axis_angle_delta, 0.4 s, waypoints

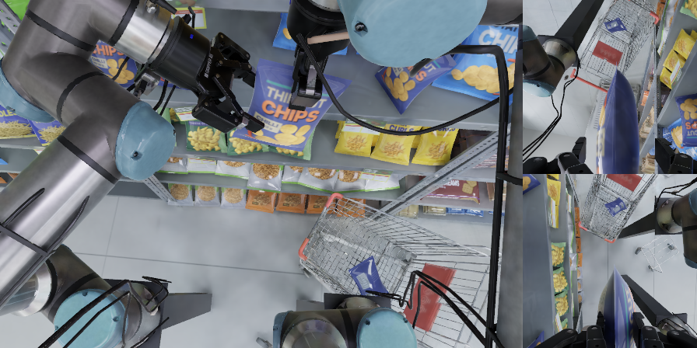R 342 -76 390, -12 10 -99, -99 5 12, 31. L 341 -23 346, -16 -76 -63, 98 -5 -18, 73. Camera 75 -41 840, 31 2 -95, 6 -100 0

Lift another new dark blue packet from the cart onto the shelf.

right gripper: 0.0
left position: -0.3 -1.6 -1.4; rotation: -0.05 0.65 -0.76 0.1; gripper: 3.4
